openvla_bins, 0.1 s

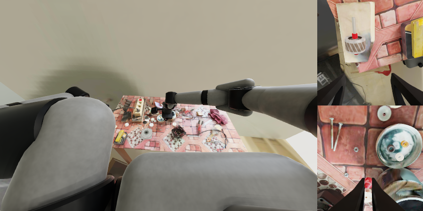R 53 102 699, -6 70 71, 4 -71 70, 9. L -366 126 583, 1 70 71, 92 28 -28, 59. Base. Camera 633, 0 -70 -72

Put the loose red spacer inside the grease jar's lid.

117 121 137 129 114 114 12 128 128 128 128 128 128 169 128 128 128
